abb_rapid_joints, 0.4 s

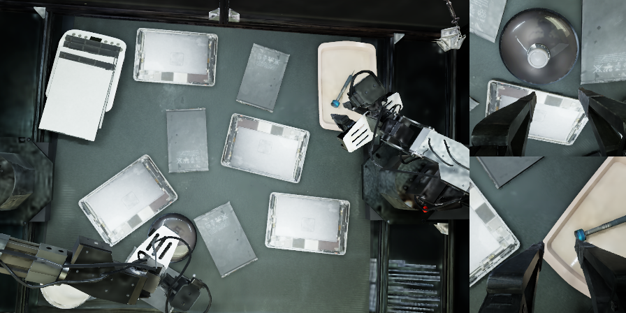R joints -39 -38 70 -16 24 26, 163 -297 92, 44 37 -82, 64 -77 0, 31. L joints -23 12 14 0 65 11, -144 121 92, 1 1 -100, -82 57 0, 44. Camera 6 -12 840, 7 -6 -100, 0 -100 6
T_ROB_R: MoveAbsJ [-38.5,-37.9,70.0,-15.8,23.5,25.7], vmax, fine, tool0;
T_ROB_R: g_MoveTo 30.8;
T_ROB_L: MoveAbsJ [-23.2,12.4,14.1,0.1,64.5,10.8], vmax, fine, tool0;
T_ROB_L: g_MoveTo 44.3;

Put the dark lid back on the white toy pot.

T_ROB_R: g_MoveTo 30.1;
T_ROB_L: MoveAbsJ [-21.0,15.7,10.4,0.4,64.2,12.6], vmax, fine, tool0;
T_ROB_L: g_MoveTo 44.9;
